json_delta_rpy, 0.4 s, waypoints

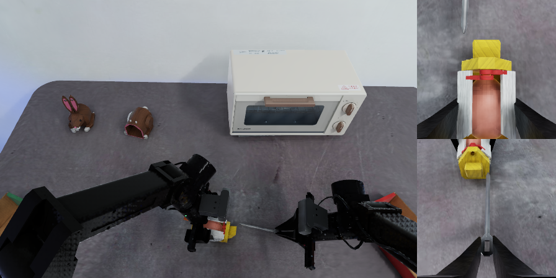R 257 -186 50, 17 73 -66, 97 -23 0, 11. L 276 -21 31, -9 -42 -90, -98 21 0, 49. Camera 3 -5 739, 62 -1 -79, -1 -100 1

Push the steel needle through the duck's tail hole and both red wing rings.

{"right": {"position": {"x": -9.9, "y": 10.1, "z": 6.0}, "rotation": {"roll": 1.6, "pitch": -0.7, "yaw": 1.5}, "grip": 0.00}, "left": {"position": {"x": -0.2, "y": -0.1, "z": -0.3}, "rotation": {"roll": 0.7, "pitch": -0.1, "yaw": 0.2}, "grip": 0.08}}
